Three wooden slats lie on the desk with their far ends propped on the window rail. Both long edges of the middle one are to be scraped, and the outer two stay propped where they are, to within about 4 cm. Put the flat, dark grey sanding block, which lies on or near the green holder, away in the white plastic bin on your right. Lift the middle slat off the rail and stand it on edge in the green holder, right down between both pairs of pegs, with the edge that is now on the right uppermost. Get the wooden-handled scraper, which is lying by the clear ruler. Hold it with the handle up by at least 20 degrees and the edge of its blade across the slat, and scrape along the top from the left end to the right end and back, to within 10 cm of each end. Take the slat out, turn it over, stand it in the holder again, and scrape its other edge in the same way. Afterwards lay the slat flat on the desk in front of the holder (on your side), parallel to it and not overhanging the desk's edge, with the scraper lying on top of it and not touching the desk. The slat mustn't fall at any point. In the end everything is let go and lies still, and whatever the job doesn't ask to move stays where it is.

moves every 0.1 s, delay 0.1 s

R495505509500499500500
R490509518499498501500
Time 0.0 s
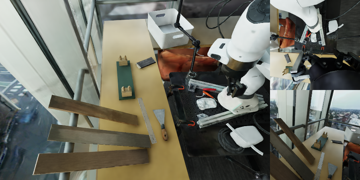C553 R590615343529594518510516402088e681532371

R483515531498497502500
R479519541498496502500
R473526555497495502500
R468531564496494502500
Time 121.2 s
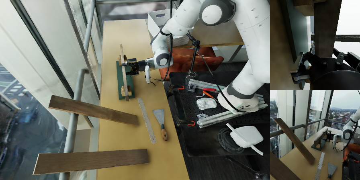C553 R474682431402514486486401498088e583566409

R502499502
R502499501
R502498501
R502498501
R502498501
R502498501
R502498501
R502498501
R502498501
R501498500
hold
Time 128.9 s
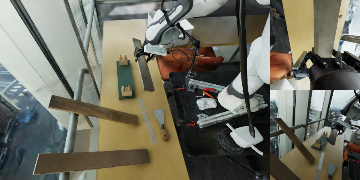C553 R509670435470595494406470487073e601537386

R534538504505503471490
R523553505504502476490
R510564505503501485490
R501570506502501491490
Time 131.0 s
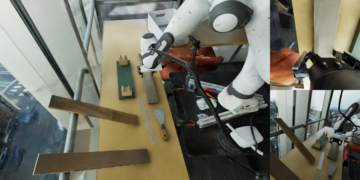C553 R520706436504600500401504488073e580556387

hold
hold
R501500500500500500514
R500500500500500500512
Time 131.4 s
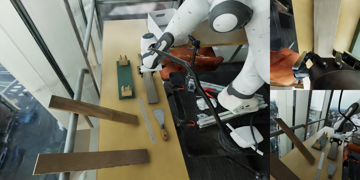C553 R520706436504600500401504488073e580556387

R500499500500500500512
R501499500500500500507
R503492499
R504484499
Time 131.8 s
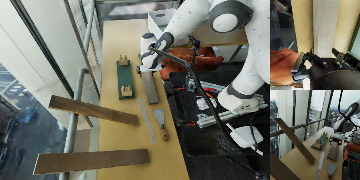C553 R519706437504600500401503488085e580556387

R504465498
R506447496
R511432484
R515423471
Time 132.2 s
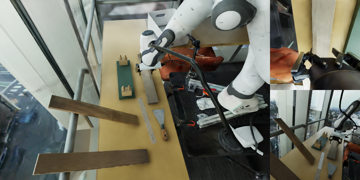C553 R517700437502600500401502487085e583553386

R523432446499502497500
R530446427499502497500
R536467412499502497500
R540482405500502497500
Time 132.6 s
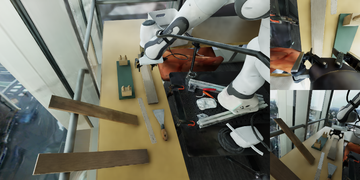C553 R516682425501600499401501487085e593541380

R540491404500502498500
R538495405
R536495407
R535495408
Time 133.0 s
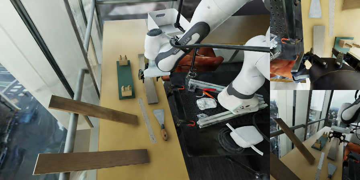C553 R522680397502600499401502487085e603534372

R534494409
R533494410501501500500
R533494411
R532495412501502501500
